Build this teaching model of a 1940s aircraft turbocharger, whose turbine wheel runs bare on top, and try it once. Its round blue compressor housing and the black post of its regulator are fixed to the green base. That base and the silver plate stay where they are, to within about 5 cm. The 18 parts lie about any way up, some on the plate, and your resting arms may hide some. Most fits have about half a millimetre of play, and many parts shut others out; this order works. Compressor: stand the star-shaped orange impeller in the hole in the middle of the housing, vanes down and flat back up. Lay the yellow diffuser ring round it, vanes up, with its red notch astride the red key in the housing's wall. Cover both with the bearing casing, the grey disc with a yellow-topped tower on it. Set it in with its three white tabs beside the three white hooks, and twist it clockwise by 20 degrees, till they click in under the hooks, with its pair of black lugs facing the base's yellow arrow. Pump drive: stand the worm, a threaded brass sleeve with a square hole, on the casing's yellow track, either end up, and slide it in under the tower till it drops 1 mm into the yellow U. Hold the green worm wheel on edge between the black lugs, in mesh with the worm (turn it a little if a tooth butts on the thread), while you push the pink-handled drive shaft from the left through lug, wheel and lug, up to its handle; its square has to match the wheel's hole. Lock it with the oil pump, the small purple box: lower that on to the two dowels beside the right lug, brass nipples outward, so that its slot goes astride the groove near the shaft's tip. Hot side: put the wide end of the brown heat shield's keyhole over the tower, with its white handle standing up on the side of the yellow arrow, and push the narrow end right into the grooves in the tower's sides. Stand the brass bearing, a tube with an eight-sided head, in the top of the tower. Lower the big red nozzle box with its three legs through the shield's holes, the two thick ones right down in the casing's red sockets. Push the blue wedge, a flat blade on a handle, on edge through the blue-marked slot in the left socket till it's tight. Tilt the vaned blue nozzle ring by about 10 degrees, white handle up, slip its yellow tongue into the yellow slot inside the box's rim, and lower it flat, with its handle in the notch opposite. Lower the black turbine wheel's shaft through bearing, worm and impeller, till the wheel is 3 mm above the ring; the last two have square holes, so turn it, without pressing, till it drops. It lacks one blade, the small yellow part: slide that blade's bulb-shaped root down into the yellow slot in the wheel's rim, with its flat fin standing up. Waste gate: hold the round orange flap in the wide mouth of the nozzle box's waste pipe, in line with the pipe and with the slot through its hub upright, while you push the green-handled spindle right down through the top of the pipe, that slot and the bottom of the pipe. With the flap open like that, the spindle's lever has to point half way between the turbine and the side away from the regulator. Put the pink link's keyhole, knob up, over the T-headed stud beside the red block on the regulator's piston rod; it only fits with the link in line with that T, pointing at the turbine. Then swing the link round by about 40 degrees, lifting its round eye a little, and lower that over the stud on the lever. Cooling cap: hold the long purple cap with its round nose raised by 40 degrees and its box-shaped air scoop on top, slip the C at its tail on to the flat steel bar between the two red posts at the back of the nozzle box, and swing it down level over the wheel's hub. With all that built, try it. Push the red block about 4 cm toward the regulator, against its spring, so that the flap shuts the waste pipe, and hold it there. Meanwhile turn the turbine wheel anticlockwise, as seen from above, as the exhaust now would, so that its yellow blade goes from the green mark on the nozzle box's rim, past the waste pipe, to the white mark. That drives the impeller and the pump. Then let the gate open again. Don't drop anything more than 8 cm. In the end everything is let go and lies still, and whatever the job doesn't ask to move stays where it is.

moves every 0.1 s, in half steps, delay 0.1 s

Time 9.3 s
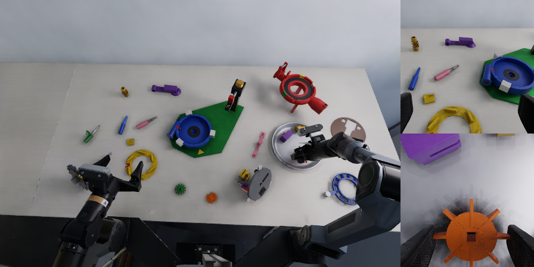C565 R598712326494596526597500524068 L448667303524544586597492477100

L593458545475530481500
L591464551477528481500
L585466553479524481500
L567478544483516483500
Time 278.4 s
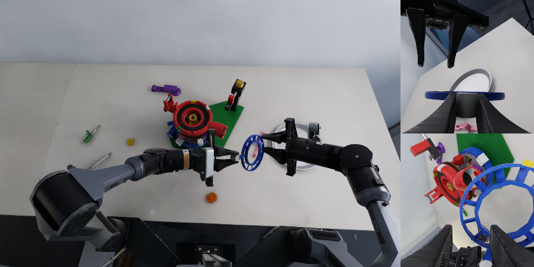C565 R548657314432559543517570431035 L527662303597522514498558419017

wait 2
L494502506515496509490
L487504513529494518490
L469494520558488535490
L455484523579486546490
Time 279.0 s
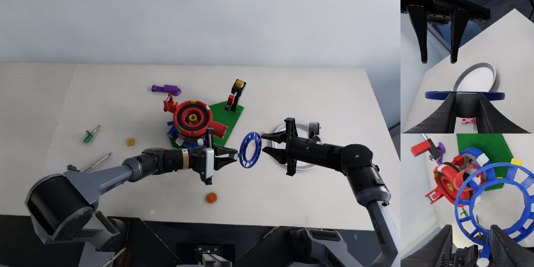C565 R548657315432559543517570431035 L525662306594527521496569427017

L439466521589486553490
L427454520589484553490
L415442519585484551490
L409436517583482551490
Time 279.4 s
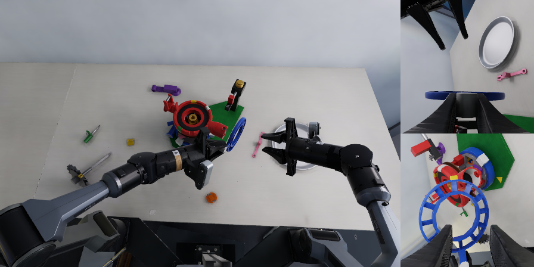C565 R548657315432559543517570431035 L513652309582535545478592468017

L417460521571486558490
L425486524560488565490
L441524547544484574490
L452544567533478580490
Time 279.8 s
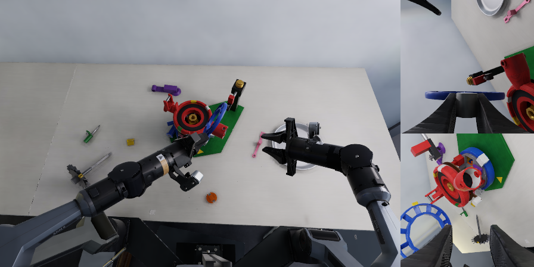C565 R548657315432559543517570431035 L500648313565540565448585499017

L462566568523480589490
L464584564520488603490
L467578552518494603490
L470568542515498595490
